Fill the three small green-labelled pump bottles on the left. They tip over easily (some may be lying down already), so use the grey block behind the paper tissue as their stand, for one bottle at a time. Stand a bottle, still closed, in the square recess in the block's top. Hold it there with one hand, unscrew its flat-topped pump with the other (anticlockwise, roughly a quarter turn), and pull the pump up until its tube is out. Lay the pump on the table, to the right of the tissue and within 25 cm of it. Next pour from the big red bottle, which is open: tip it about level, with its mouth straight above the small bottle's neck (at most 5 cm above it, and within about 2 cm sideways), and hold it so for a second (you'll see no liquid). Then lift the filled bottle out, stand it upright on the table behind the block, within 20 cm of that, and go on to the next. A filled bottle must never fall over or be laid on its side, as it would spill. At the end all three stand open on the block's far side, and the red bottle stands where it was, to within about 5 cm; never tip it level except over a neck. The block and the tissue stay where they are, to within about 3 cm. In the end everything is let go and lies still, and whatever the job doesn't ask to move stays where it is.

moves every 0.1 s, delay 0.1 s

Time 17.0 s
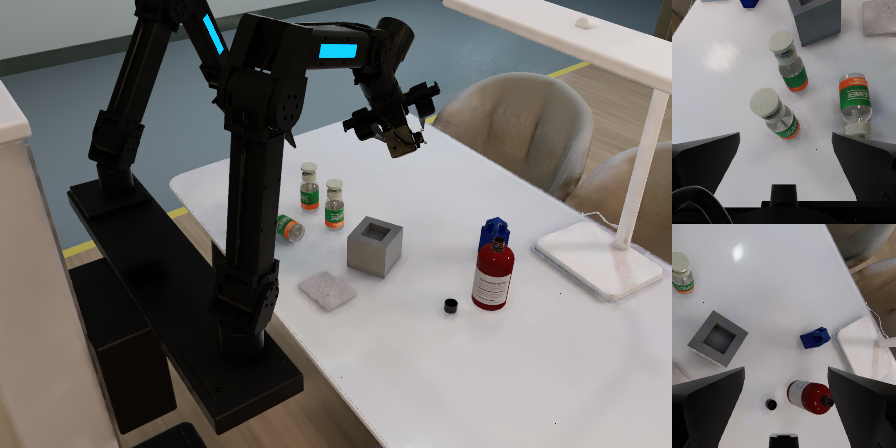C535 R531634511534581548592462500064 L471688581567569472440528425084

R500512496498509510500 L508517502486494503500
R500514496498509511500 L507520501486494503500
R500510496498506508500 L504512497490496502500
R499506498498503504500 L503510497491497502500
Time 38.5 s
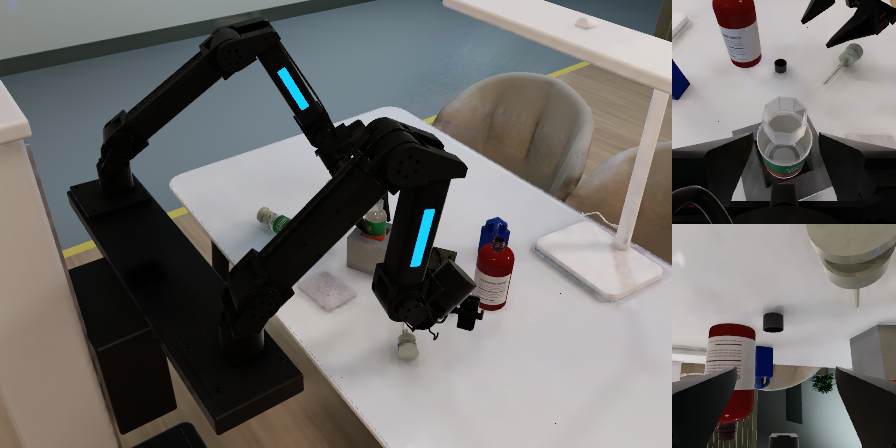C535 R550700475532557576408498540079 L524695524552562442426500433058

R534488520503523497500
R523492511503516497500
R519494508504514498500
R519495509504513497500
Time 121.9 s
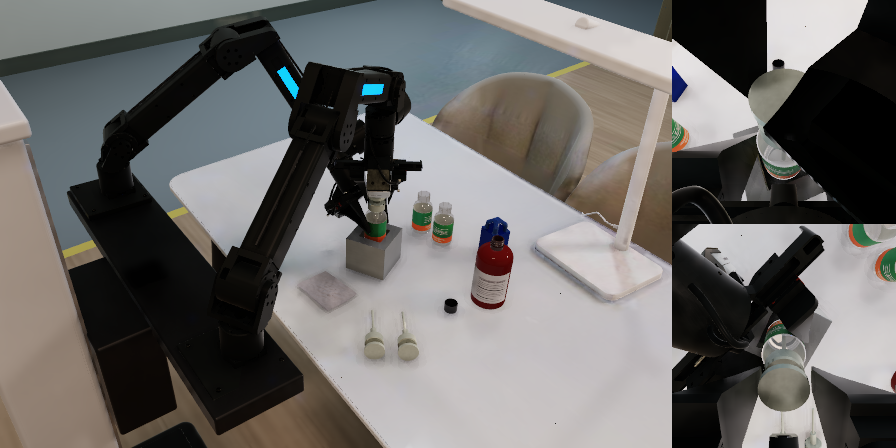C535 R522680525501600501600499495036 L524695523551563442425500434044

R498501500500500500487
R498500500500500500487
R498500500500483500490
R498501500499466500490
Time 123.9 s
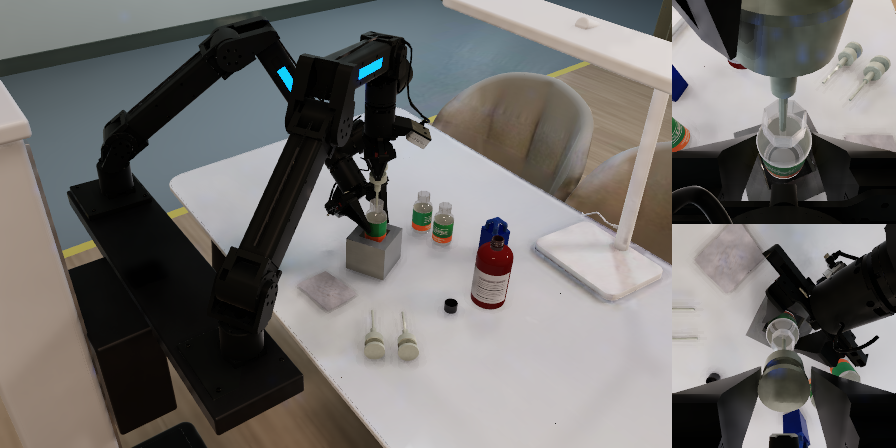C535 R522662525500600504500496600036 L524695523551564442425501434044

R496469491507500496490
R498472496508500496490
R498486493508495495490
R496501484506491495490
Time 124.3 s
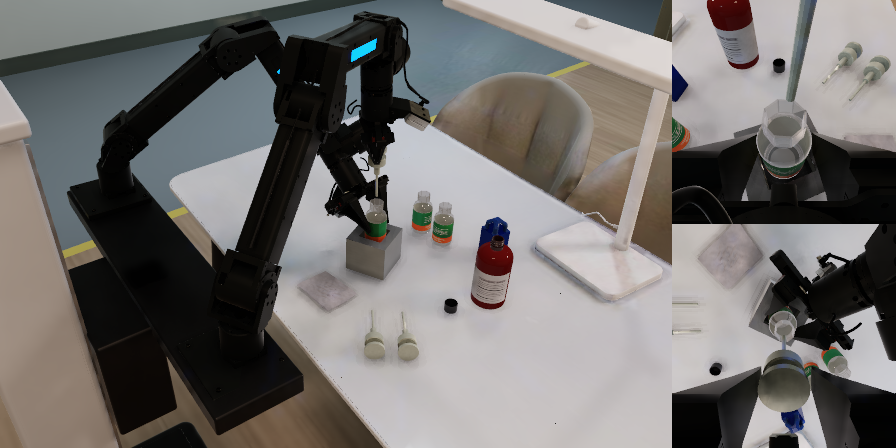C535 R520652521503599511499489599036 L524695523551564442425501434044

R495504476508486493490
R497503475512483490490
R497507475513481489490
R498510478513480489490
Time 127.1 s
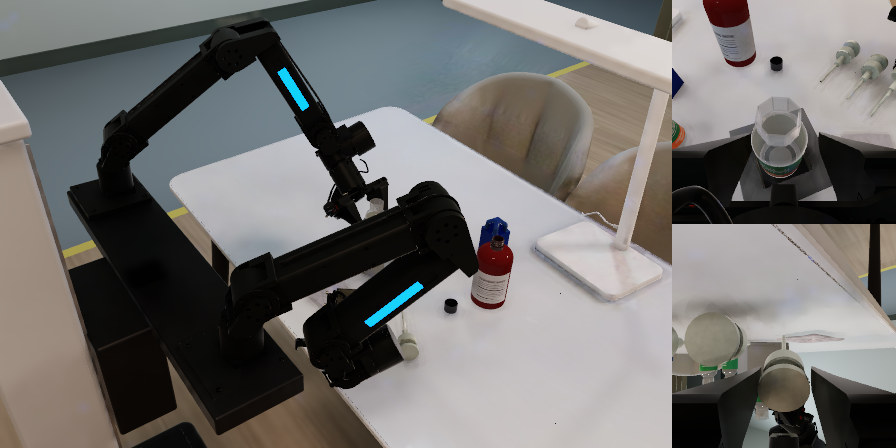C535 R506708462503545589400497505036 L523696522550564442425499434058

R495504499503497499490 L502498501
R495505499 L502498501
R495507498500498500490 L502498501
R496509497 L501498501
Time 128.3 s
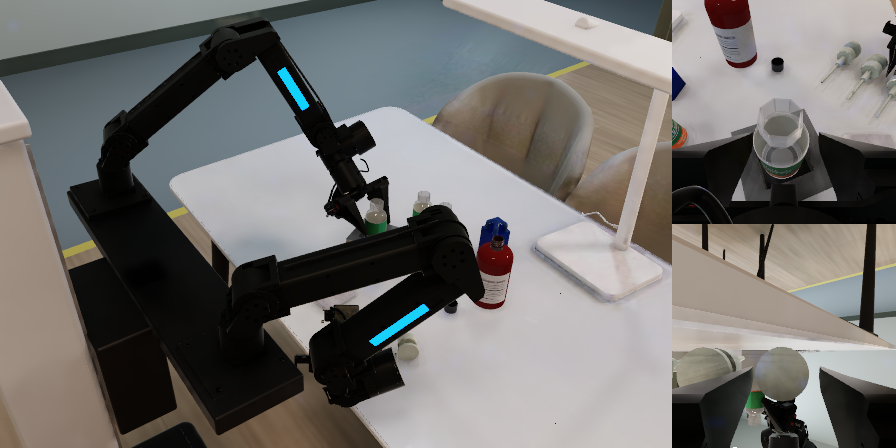C535 R505714461501542591400499501050 L524695522551564442425500434058

R498496501
R498496501
R498496501
R498496501
R498496501
R498496501
R498496501
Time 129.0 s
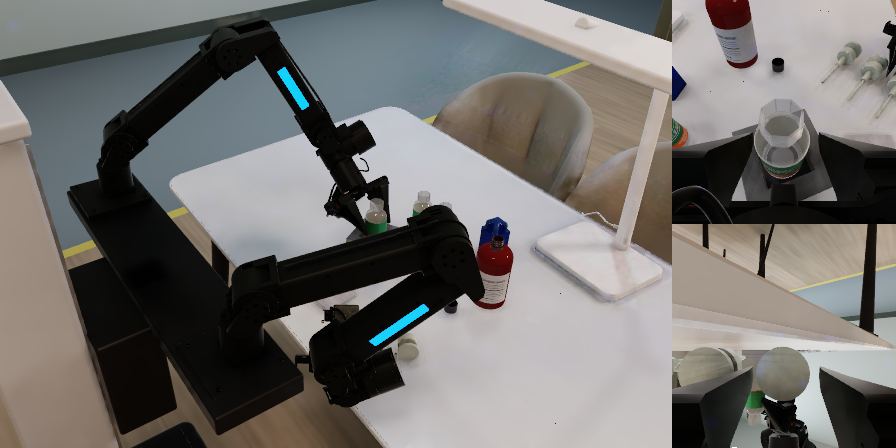C535 R505714461501542591400499501050 L524695523551564442425500434058

R498496501
R498496501
R498496501
R498496501
R498496501
R499497501
R499498500
hold
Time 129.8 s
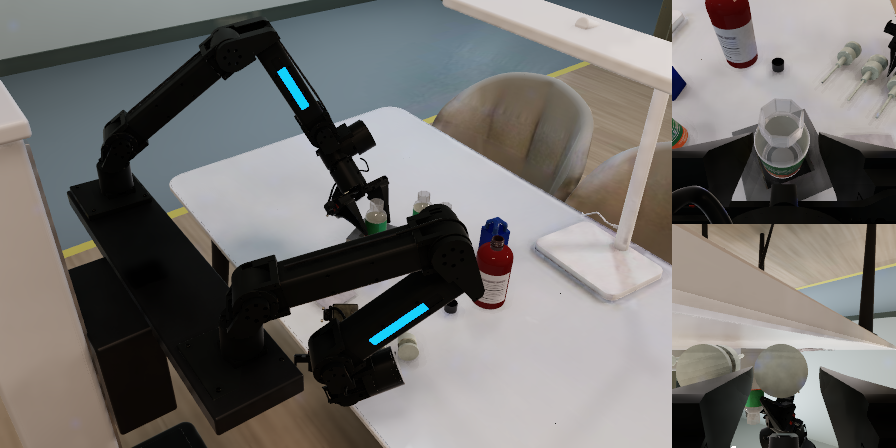C535 R505713461500541591400499501050 L524695523551564442425500434058

hold
R499498501
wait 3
R502487501500501500500
R505475502499502500500
R518477508496507500506
R529486512494512502506
R532492512493513502505
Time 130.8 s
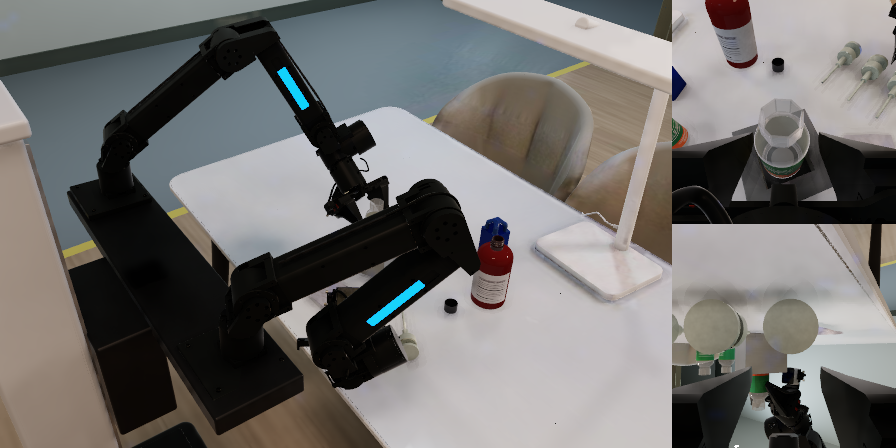C535 R508705464504543590400500504053 L524695523551564442425500434058

R535494512493514502511
R536496512493515503511
R533497511493514503506
R533498511494515503511
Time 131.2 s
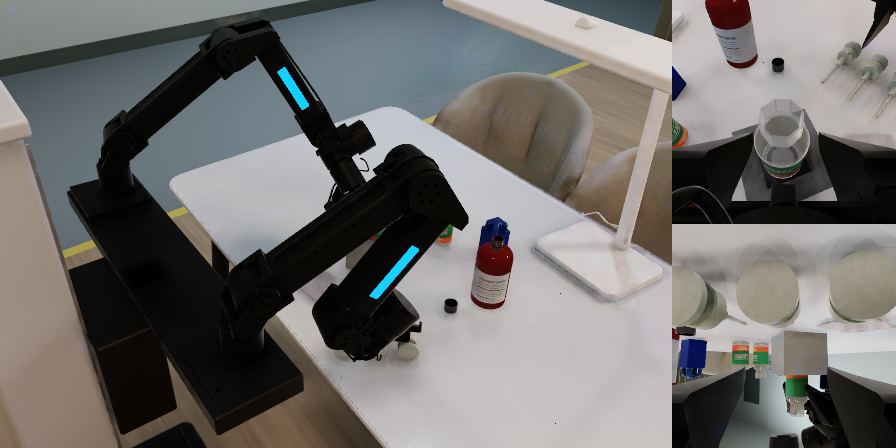C535 R520702469516549585402499519063 L524695523551564442425500434058

R535498512494516503511
R535497511495515502507
R535497511496515502511
R536497512497516501511
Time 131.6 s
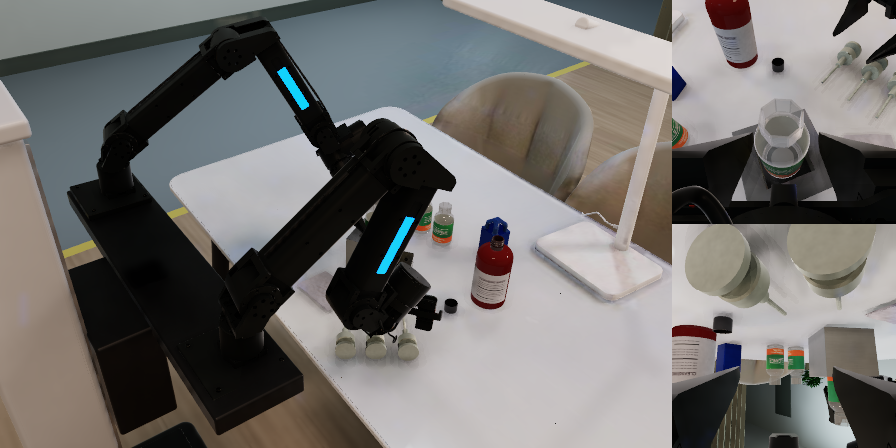C535 R532700474528555579406499535074 L524695523551564442425500434058

R536496512498516500507
R538495512500516499500
R539494512501516499500
R537494512501516498500
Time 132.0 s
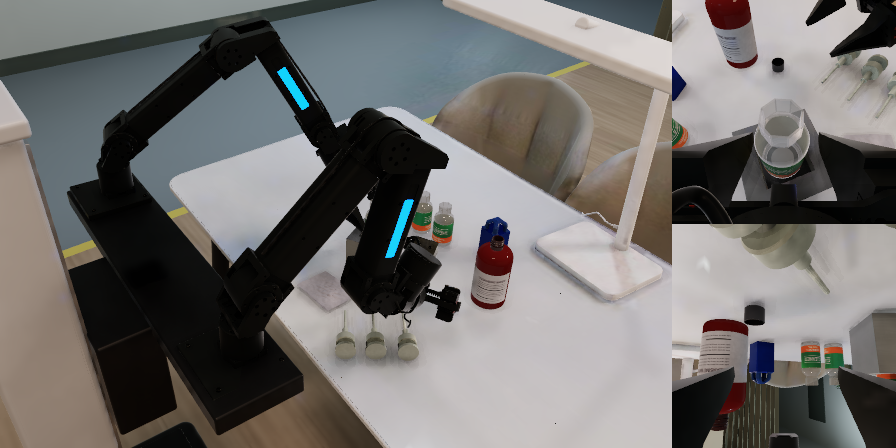C535 R544698480541556572414499550082 L524695523551564442425500434058

R537494512502516497500
R536494512504515497500
R534495510504514497500
R522497505502510498500
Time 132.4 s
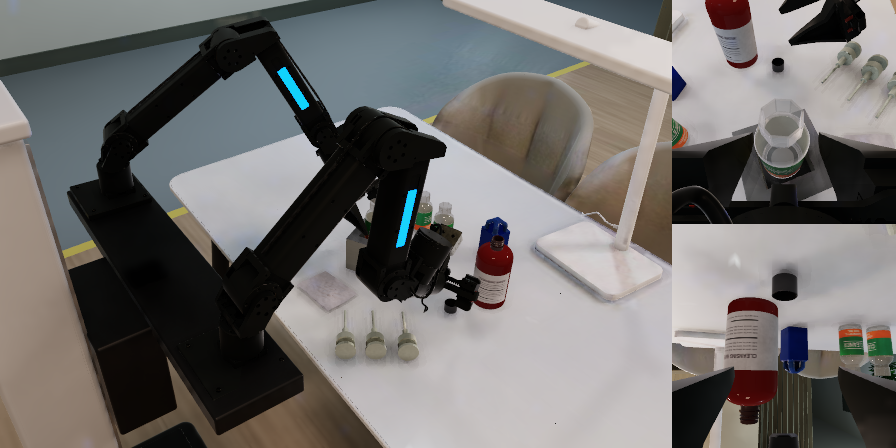C535 R557696485555551566423500564082 L524695523551564442425500434058

R518498504501509498500
R518499504501508499500
R519498505502508498500
R516499503502507498500
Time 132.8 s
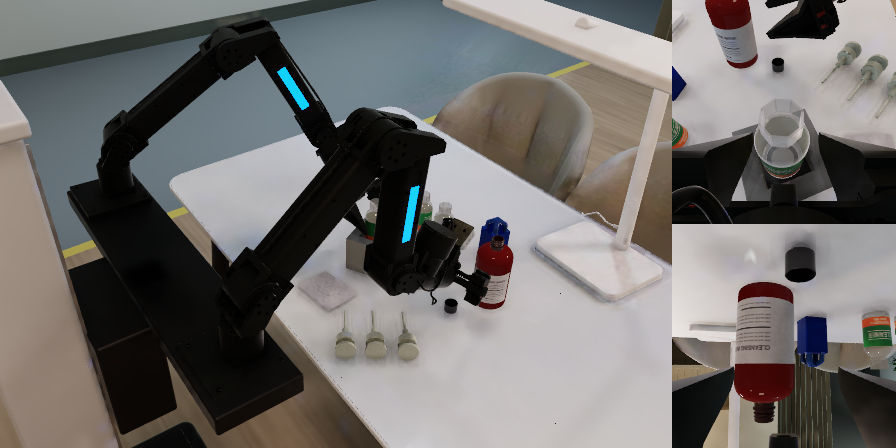C535 R563694488561549562429499570082 L524695523551564442425500434058

R513499502501507499500
R512498502501506498500
R512499502501505498500
R512499501501505498500
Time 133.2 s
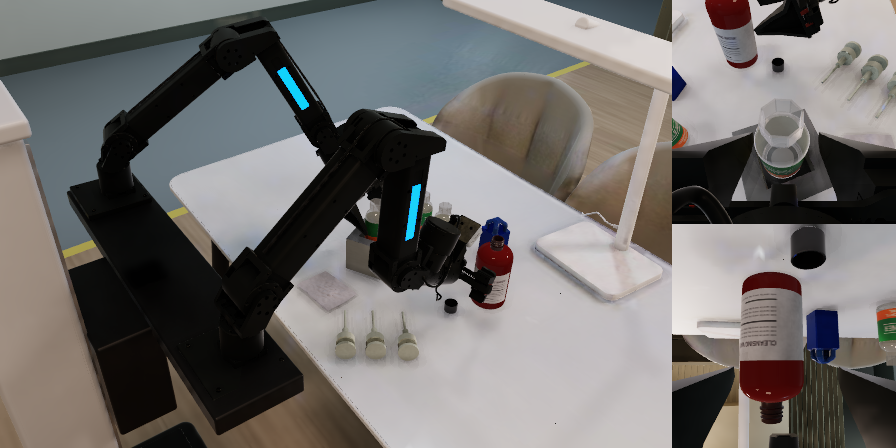C535 R567694489565547560432499574082 L524695523551564442425500434058

R511498501501505499500
R509499501500505499500
R506501500500504499500
R505501499
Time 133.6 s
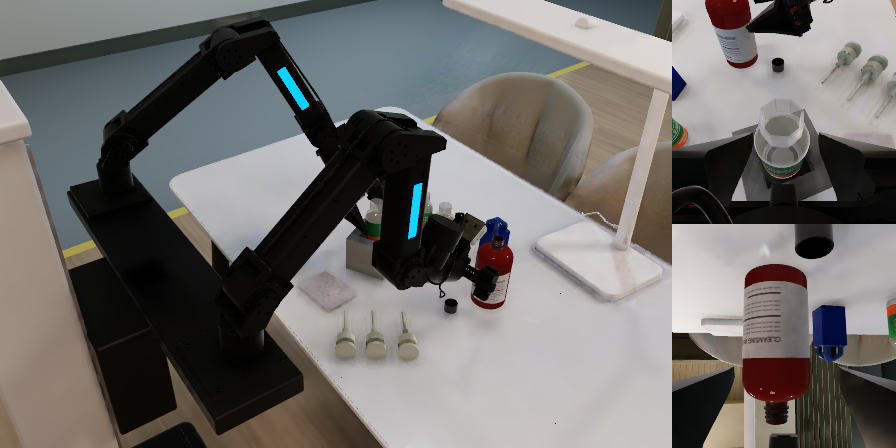C535 R569693490567547558435499576082 L524695523551564442425500434058

R504500498
R505499498
R505499498
R505499499
R505499499
R505499498
R505499498
R505499498
R505499498
R505499498
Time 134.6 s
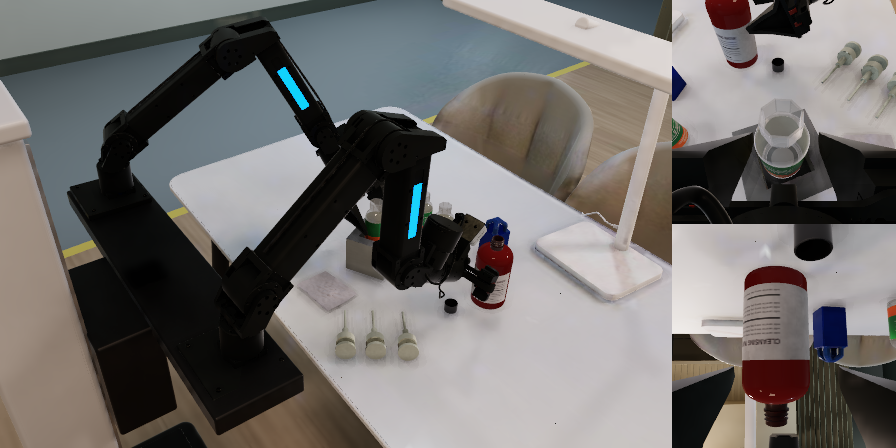C535 R569694490567547558435499576082 L524695523551564442425500434058

R504499499
R502500500
hold
hold
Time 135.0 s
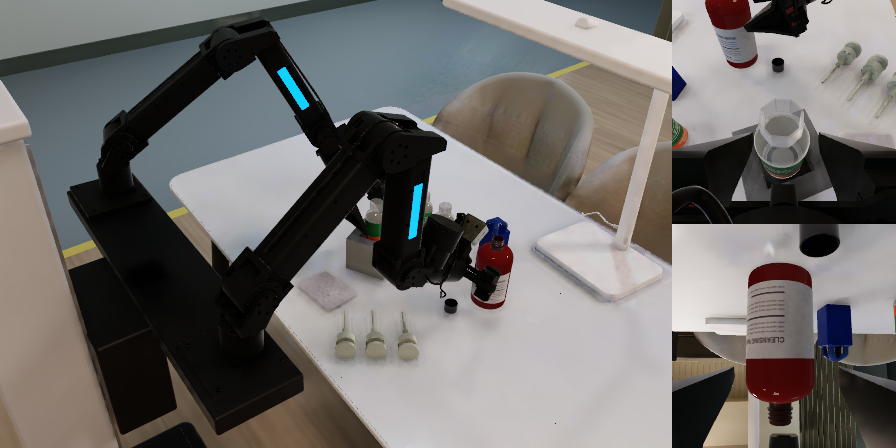C535 R570694490568546557437499577082 L524695523551564442425500434058

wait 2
R509505507
R518511515
R523517519
R523520520
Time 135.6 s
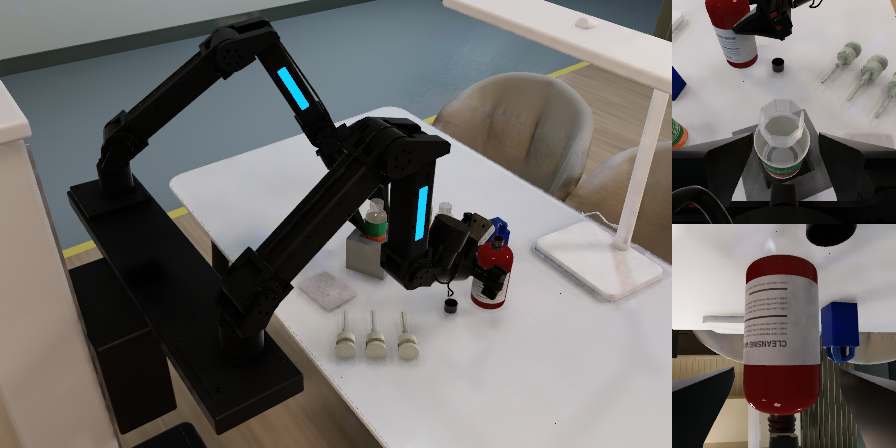C535 R575696494569544557437499578082 L524695523551564442425500434058

R523520520
R512513512499499501468
R502507503499499501468
R499503500499500501479
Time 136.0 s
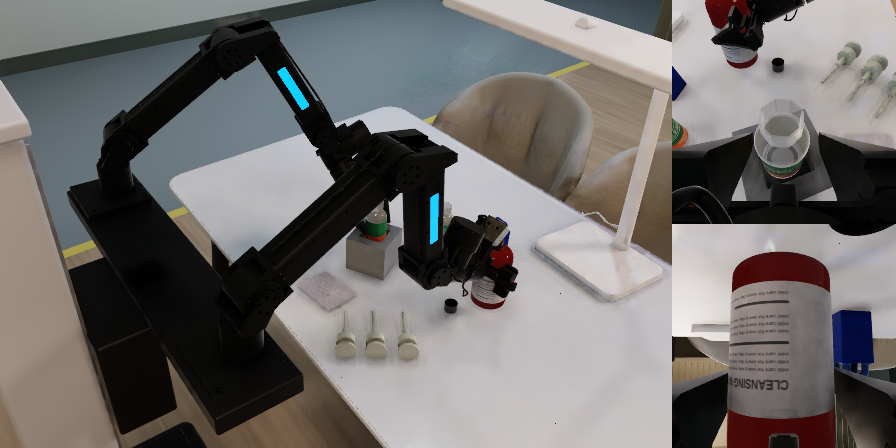C535 R583701500569545557437499578067 L524695523551564442425500434058

R498502501499499501488
R498503501499499501488
R498503501499499501488
R498488501
R497474501
R482463501495497501490
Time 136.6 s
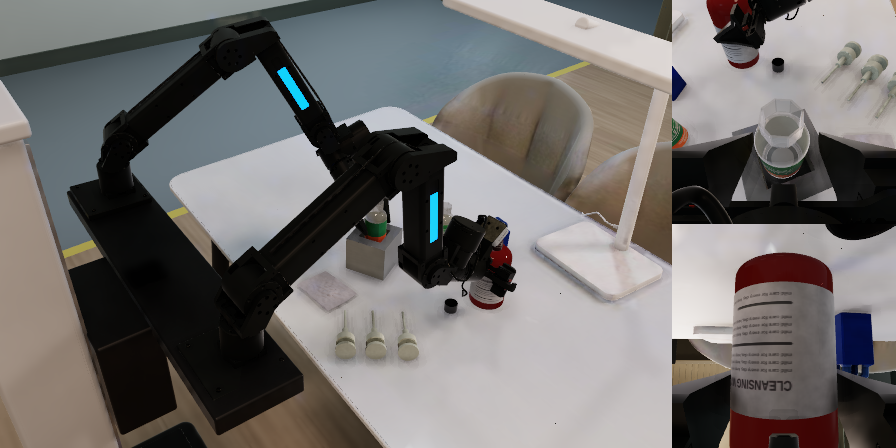C535 R581701499568548555437499578063 L524695523551564442425500434058

R471452504493494498490
R466459508492492496490
R467472507492492496490
R467483502490494497490
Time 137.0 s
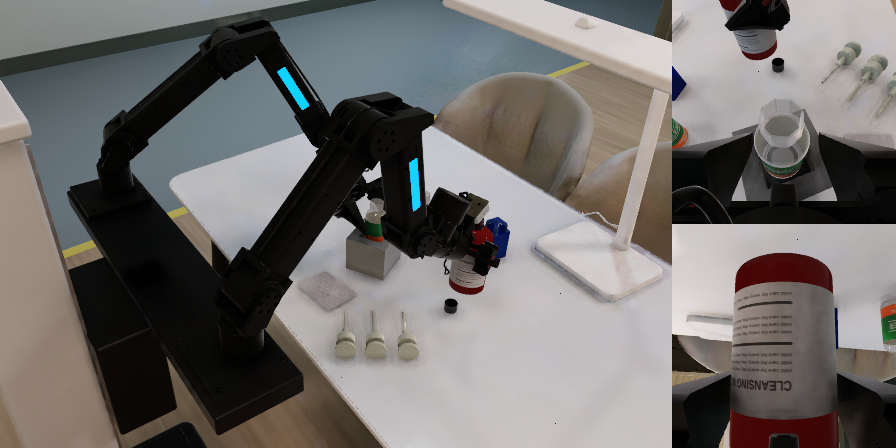C535 R569690499562556554432505573063 L524695523551564442425500434058

R481486502494496497490
R482482505496496496490
R476480505494495496490
R469480504492494496490
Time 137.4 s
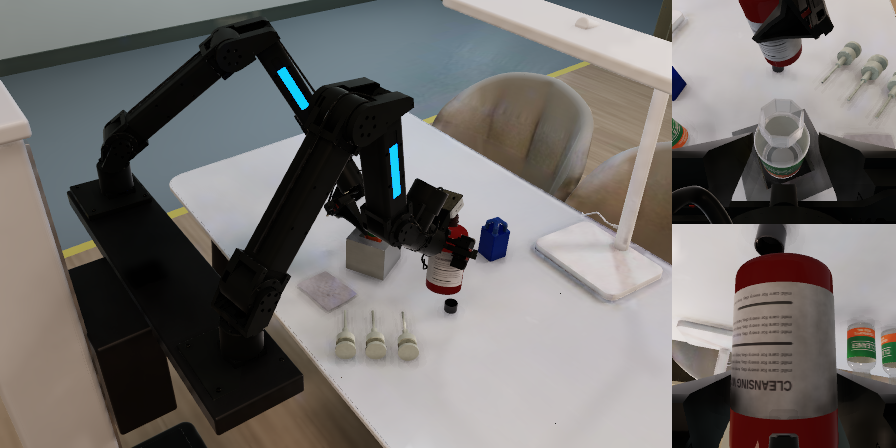C535 R557689497558564550427513568063 L524695523551564442425500434058

R480483506496495497490
R482484504495496497490
R477483502493496497490
R468482504492494497490
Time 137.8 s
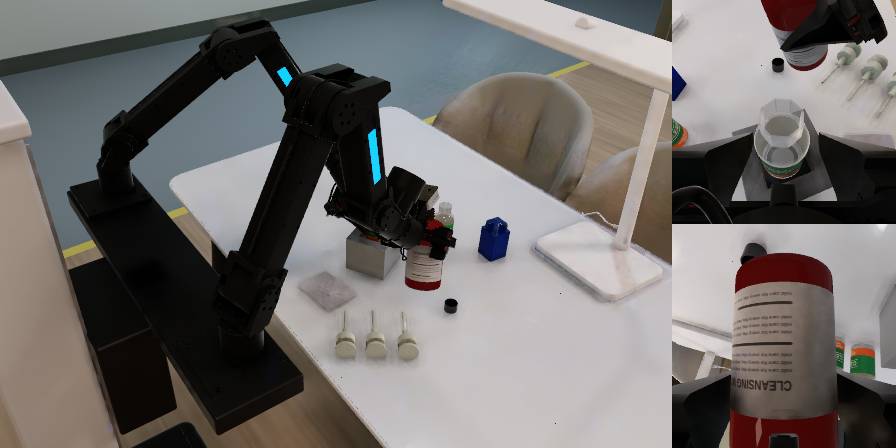C535 R546687497555570546423520561063 L524695523551564442425500434058

R478485506496495498490
R480486504493495498490
R477485503490494497490
R477486505491494497490
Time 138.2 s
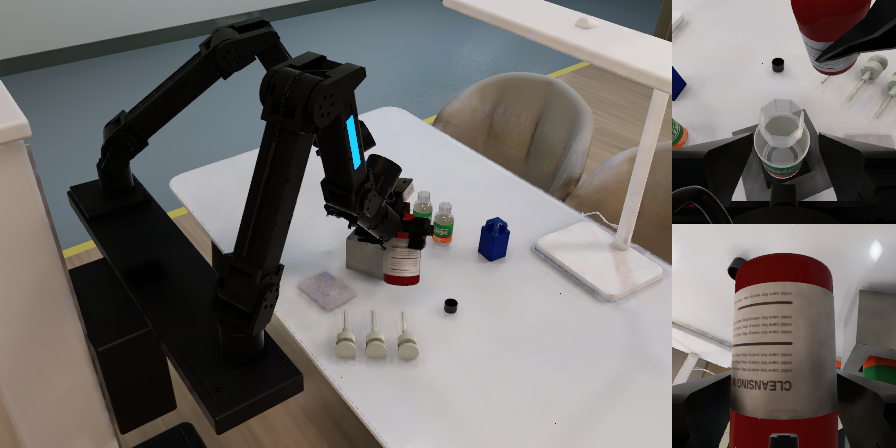C535 R535685497550576542418526552063 L524695523551564442425500434058

R482489509489493499490
R490490510486493499490
R499490514484492498490
R503493515482490499490
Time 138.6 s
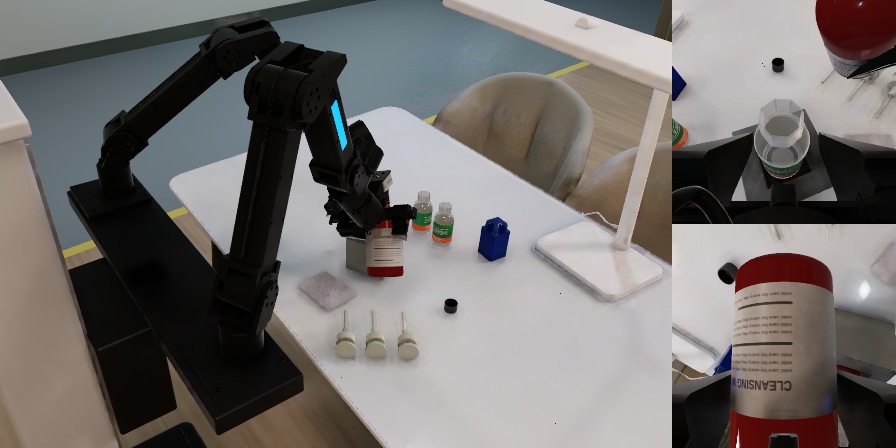C535 R527683500545583533413532538063 L524695523551564442425500434058

R505497512481490500490
R506497510480490499490
R504496509481490499490
R504495507481490500490
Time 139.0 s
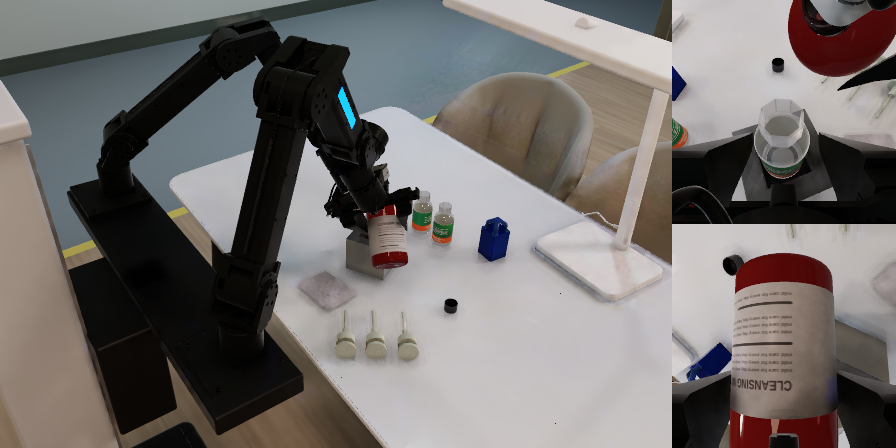C535 R528684505540590518409537518063 L524695523551564442425500434058

R505494504480490500490
R505492501479490500490
R505491498479489500490
R505490496479489500490
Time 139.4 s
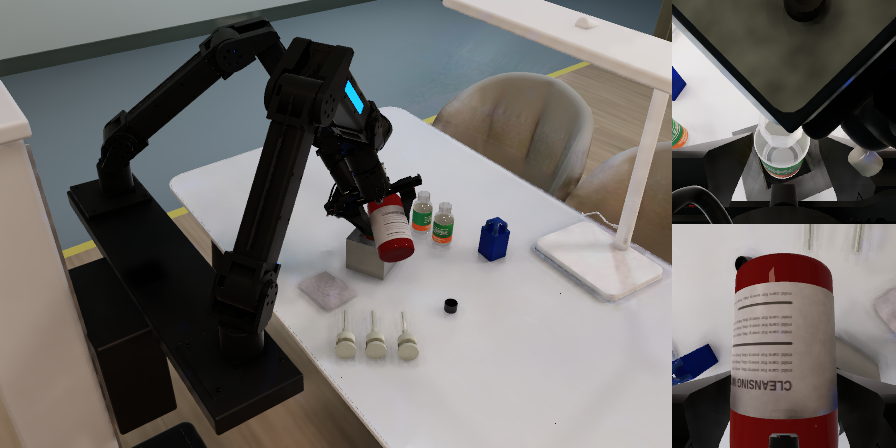C535 R529683508536593501407536498063 L524695523551564442425500434058

R505488494479489500490
R506487493479489500490
R506486493478489500490
R506486493478489500490
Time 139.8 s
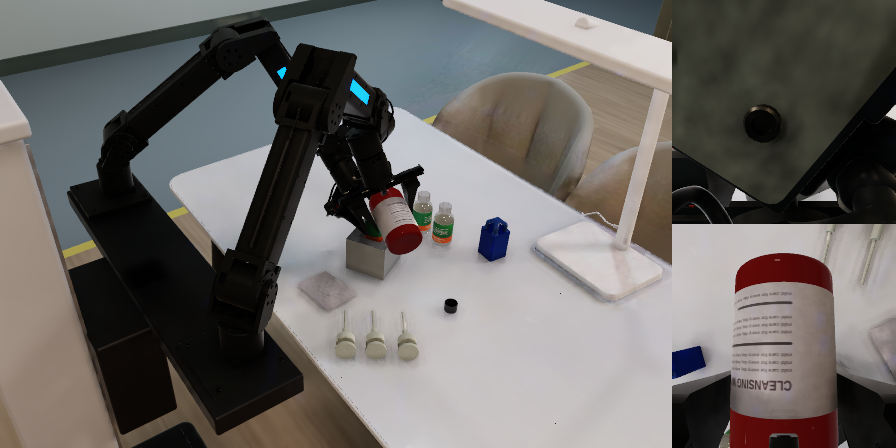C535 R530681509535592484408531478063 L524695523551564442425500434058

R506485492477489500490
R505484491477488500490
R504486490484492500490
R502489490490496499490
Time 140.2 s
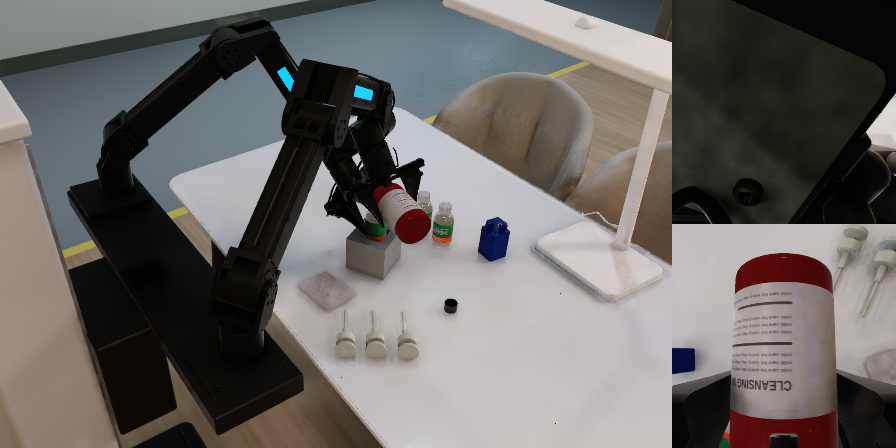C535 R532679509536588469411522461063 L524695523551564442425500434058

R502491493495498499490
R503492495496498498490
R503492495497498498490
R503492495497499498490
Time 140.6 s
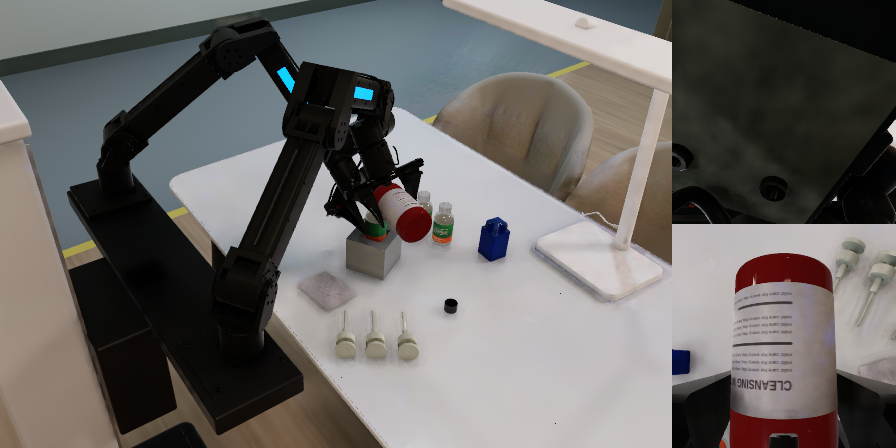C535 R532679508536587466411520458063 L524695523551564442425500434058

R503492495497499498490
R503491495497499498490
R503491495497499498490
R503491495497499498490
R503491495497499498490
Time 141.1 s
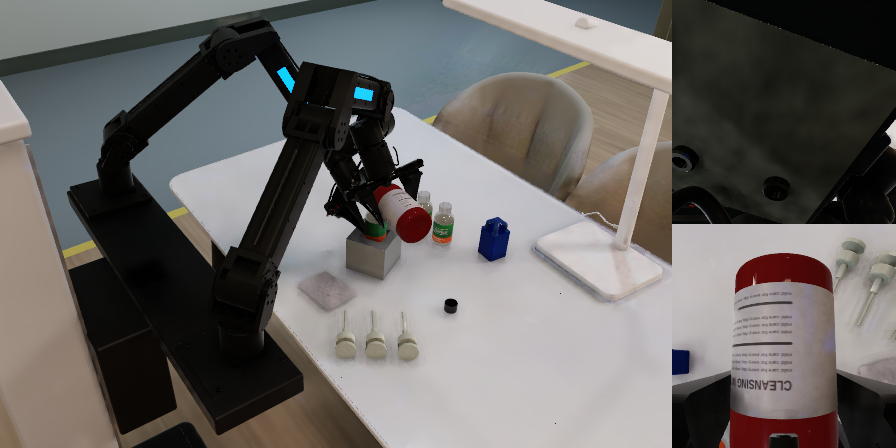C535 R532679508536587466411520458063 L524695523551564442425500434058

R502492496497499498490
R502494498
R501496499
R500498500
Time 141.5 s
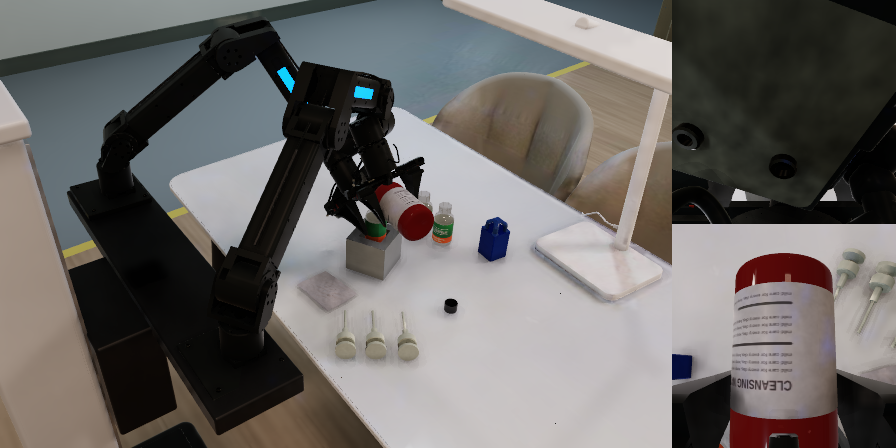C535 R533677507537586464412520457063 L524695523551564442425500434058

hold
hold
hold
hold
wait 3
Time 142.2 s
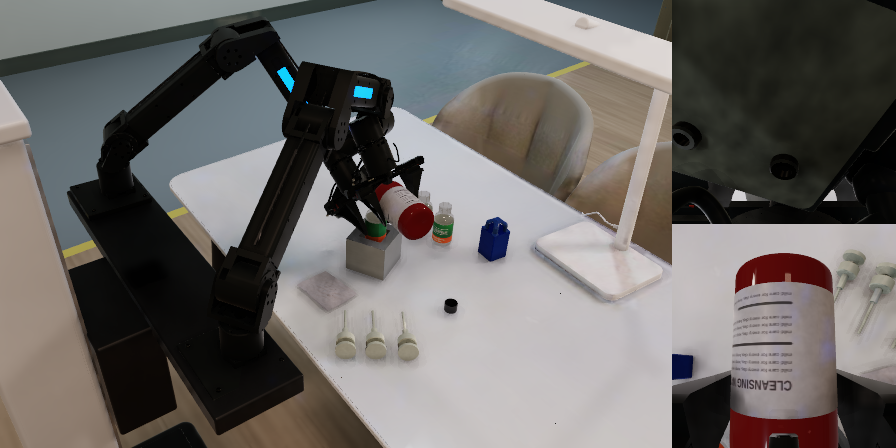C535 R533677507538585464412520457063 L524695523551564442425500434058

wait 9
R499502500505502500490
R498504500509504499490
R496506503516507499490
R496507506520510499490
R496508507523511499490
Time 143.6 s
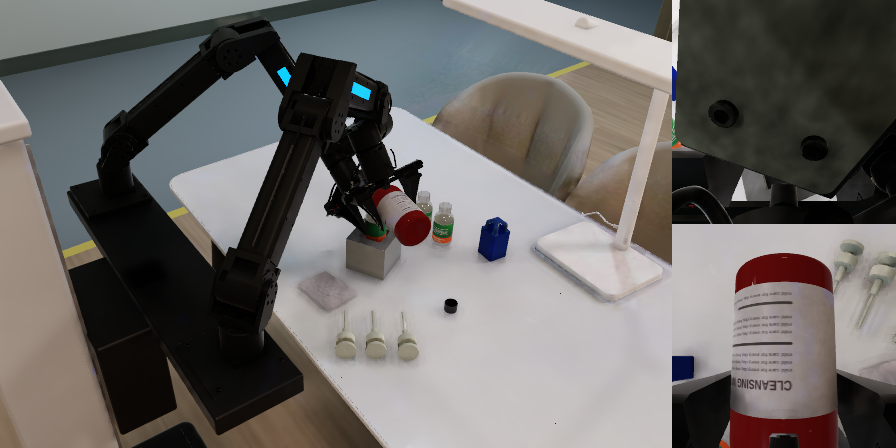C535 R531678505538588470411526463063 L524695523551564442425500434058

R497508508523512498490
R497507510524511498490
R498506511524511498490
R498503510524511499490 L500500500500500500473
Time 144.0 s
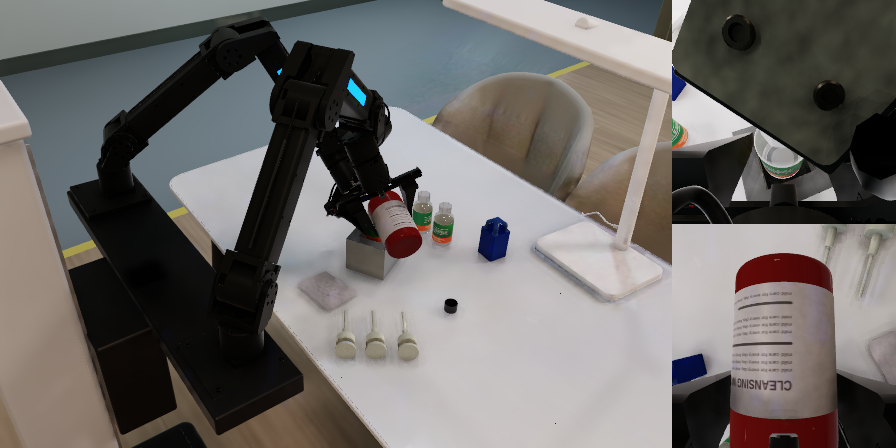C535 R529682505537592487408535482063 L524695523551564442425500434058

R499502509525511498490 L500500500500500500473
R500500508525511498490 L500501500500500500483
R501498507525511498490 L500500500500500500487
R501496506526511498490 L500500500500500500487
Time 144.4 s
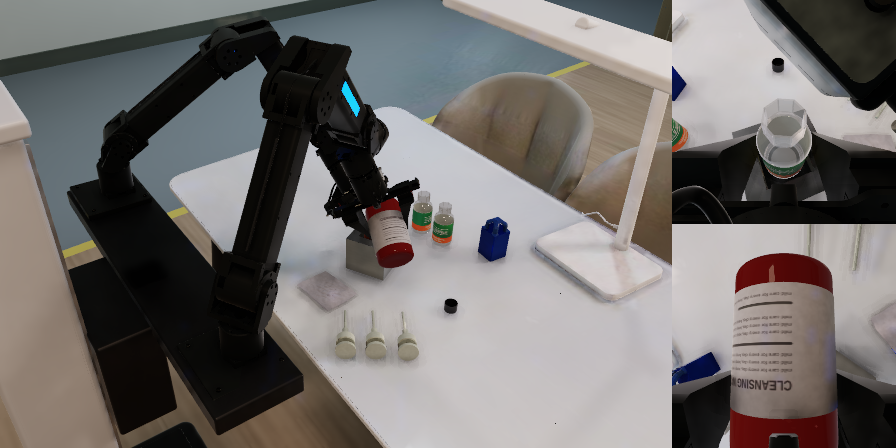C535 R528684503539592503408539502063 L524695523551564442425500434044

R501494504526510498490 L500500500500500500487
R501493503526510498490
R501491502527510498490
R504490503527510497490 L500489500
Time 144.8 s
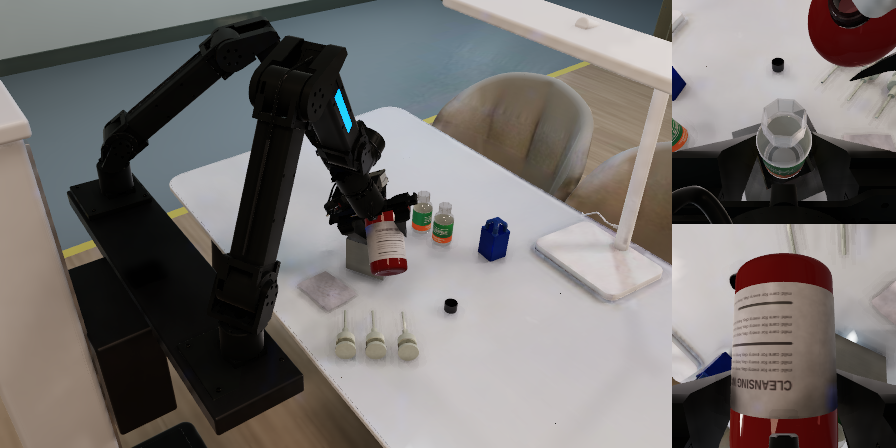C535 R527684499543588519411539524063 L524695523551564442425500434044

R507490504527510497490 L501478499
R521490507528510497490 L502469499
R533492509528510497490 L502467499
R542492512525508496490 L503476506500498500490
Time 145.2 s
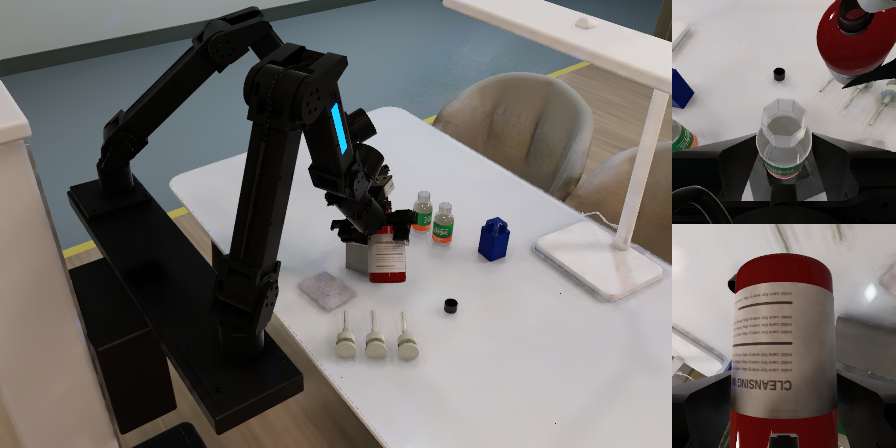C535 R530684495549580534416533544063 L524687523551564442425500434044

R542494513522506496490 L506484514500497500490
R540495514521504497490 L508488520500495500490
R527492515516502497490 L505492514499497501490
R528490515516502496490 L508497519499495501490
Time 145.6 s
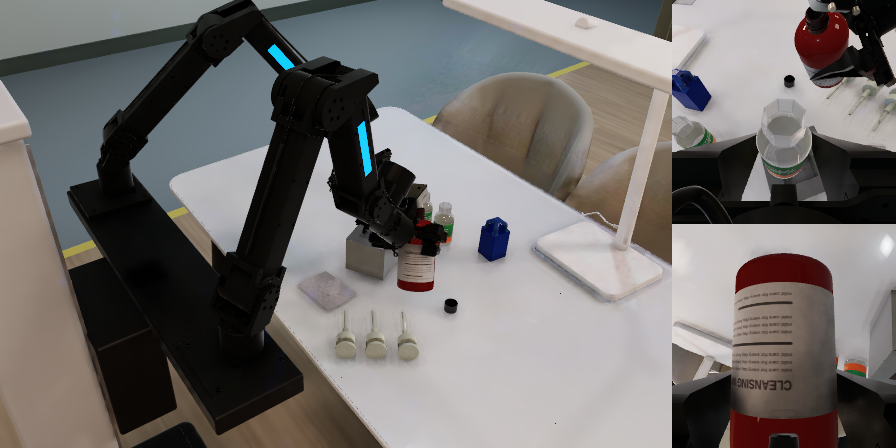C535 R544687494555573541423525558063 L526681527553563444427501431044

R533491515517502496490 L512499527500494500490
R542493513519503496490 L513501536500492500490
R531490511516502496490 L508502525500494501490
R529489513516502496490 L509506523499494501490
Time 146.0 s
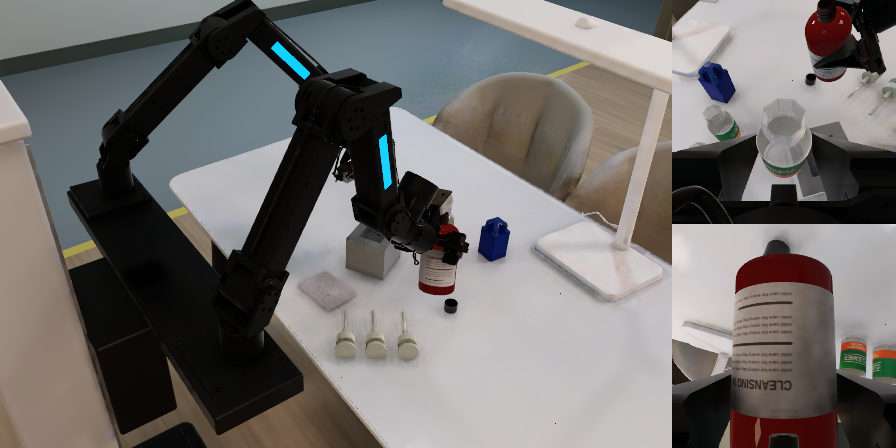C535 R556689495559567545427519566063 L531679538558563449433501426044

R533491515517501496490 L511509527499493501490
R540491514519502495490 L513511533500491501490
R530488509515502495490 L508508525500493501490
R529490511515502495490 L509514521500493501490
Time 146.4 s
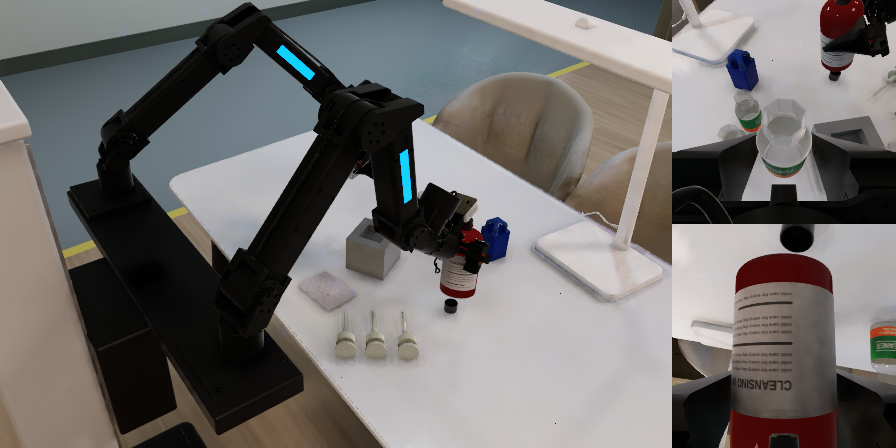C535 R567691495562561549432512572063 L534682548562564454439500420044

R532494514517501495490 L511521522499492500490
R538496512519502495490 L512526527500491500490
R527491508514501495490 L507517521500493500490
R516499509511499494490 L508517518501494499490
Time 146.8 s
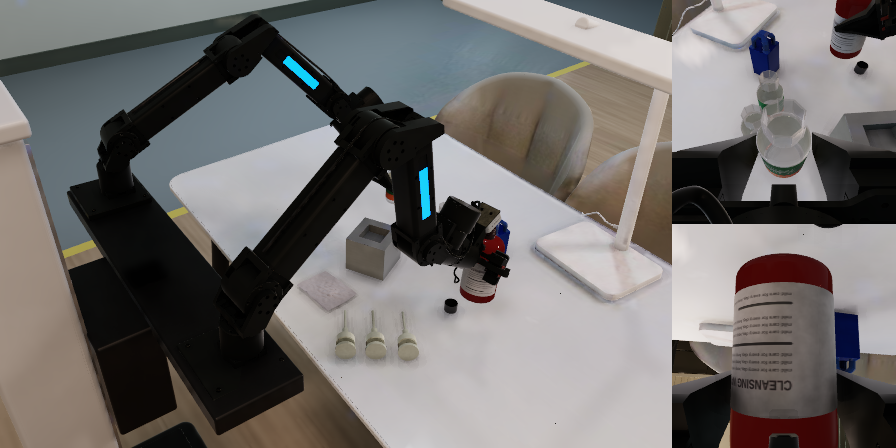C535 R578695496566555551437504578063 L538690556565564459447499415044

R509511513510497494490 L511523518501493499490
R507520512509497495490 L510530521501492500490
R506510509508497496490 L505523516500494500490
R501502506505497498490 L504517510500497499490
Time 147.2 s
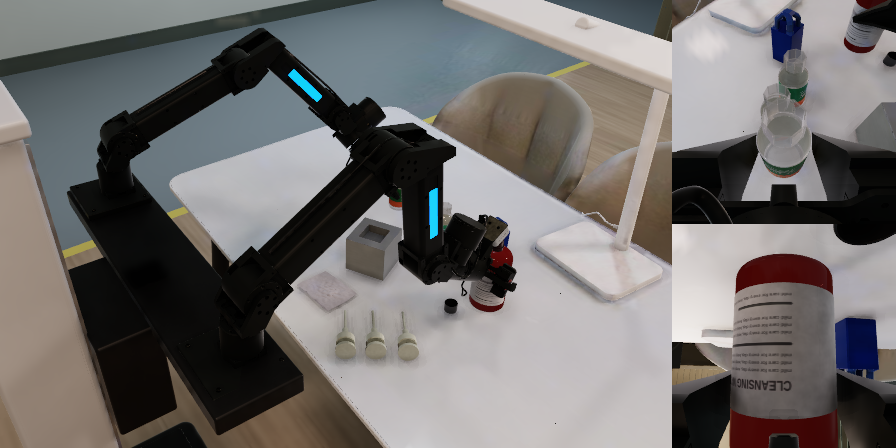C535 R583701498569549553439502579063 L540699562568564464454499411044

R496502504503497500490 L505516505
R495502503503497500490 L503517503500499499490
R496502502503497500490 L501516502
R496502502502497500490 L502512503
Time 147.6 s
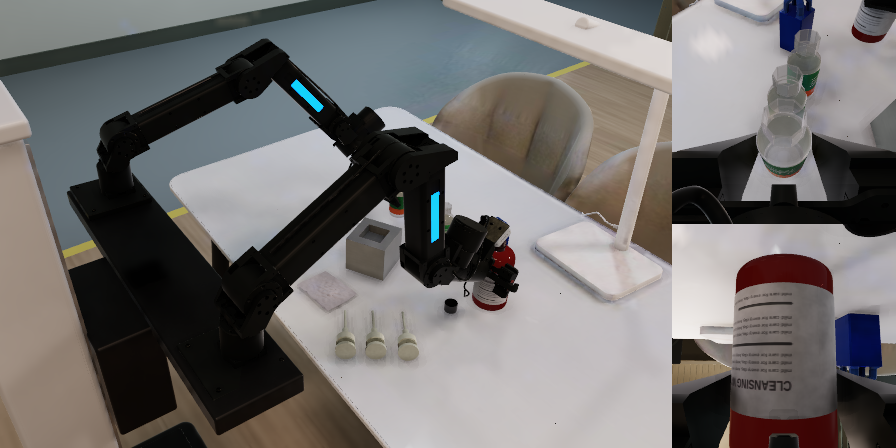C535 R584701498570547554439501579063 L541705563568564465455499411044

R495502503502497500490 L503509503
R495502503502497500490 L502509503
R495502502502497500490 L501509502500498500490
R495502503502497500490 L501509502
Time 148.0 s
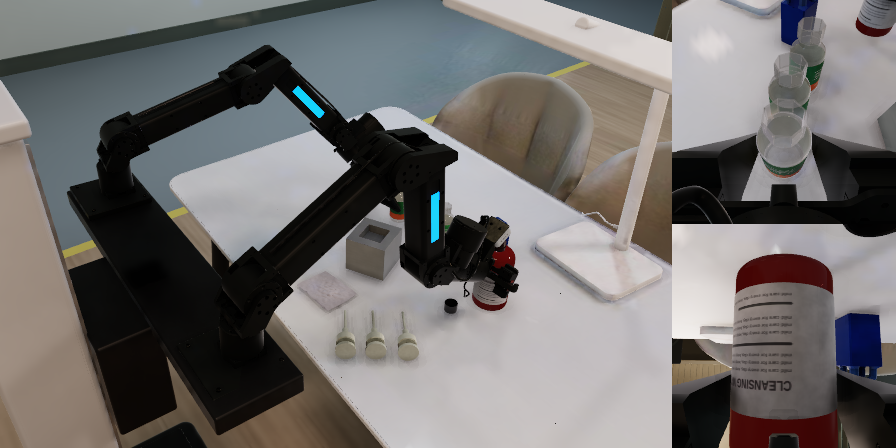C535 R584701498570547554439501579063 L541708564569564466456499410044

R495502503502497500490 L501509503
R495502502502497500521 L501507502501499499523
R495502502502497500521 L501503502501500499523
R495502503502497500516 L501501502501500500516
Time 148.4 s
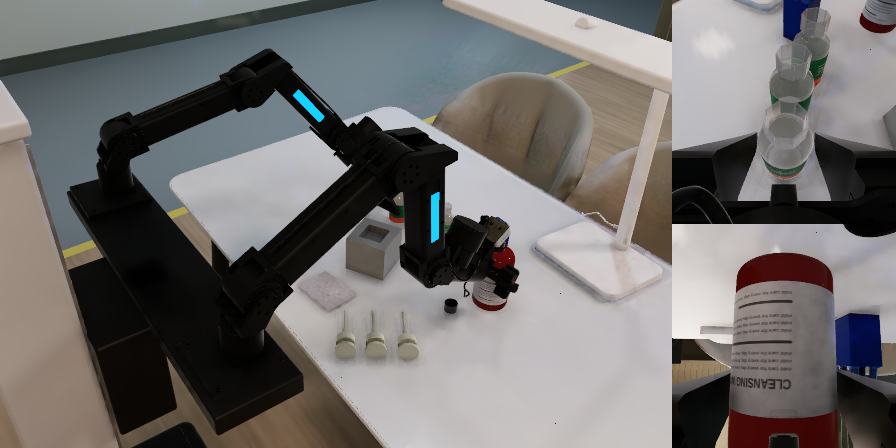C535 R584701498570547554439501579074 L542710564570563466456500410057

R495502503502497500500 L500503501
R495502503502497500500 L498504500
R495502502502497500500 L498505500
R495502503502497500500 L498505500
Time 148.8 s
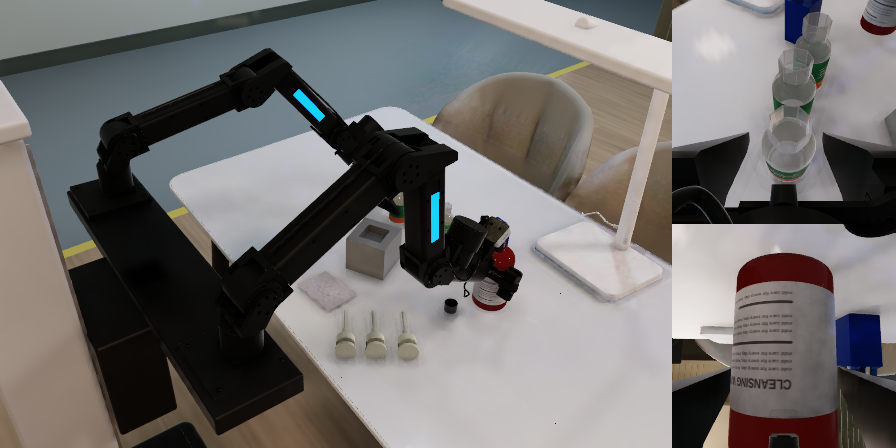C535 R583701498570547554439501579082 L542709564570563466456500410066

R496500503502497500500 L499504500
R497499503502497500500 L499504500
R497499503502497500500 L499504500
R497500502502497500500 L499504500
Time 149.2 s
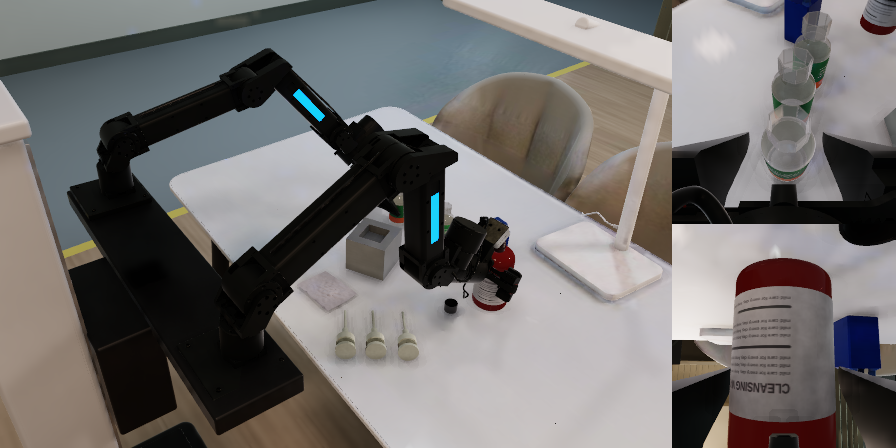C535 R583702498570547554439501579082 L542710564570563466456500410066

R497500502502497500500 L498504500
R497499503502498500500 L499504501
R497499503502498500500 L499504500
R498500501 L499503500
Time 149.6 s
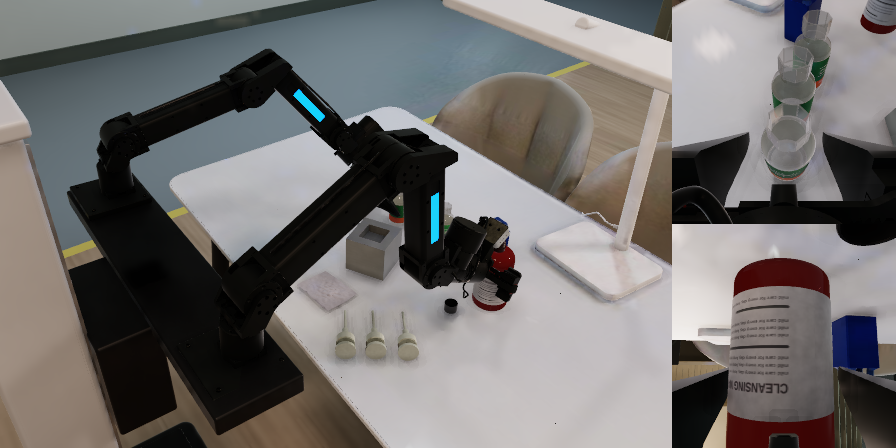C535 R583702498569547555438500579082 L542710564570564466456500410066

R498500502 L499502500
R498499502 L499502500
R498500501 L499502500
R498500501 L499502500
R498500502 L499502500
R497500502
R497500501
R497500501
R498500501
R498500502
R498499502
R490492495 L497487502
R481486488 L493474504
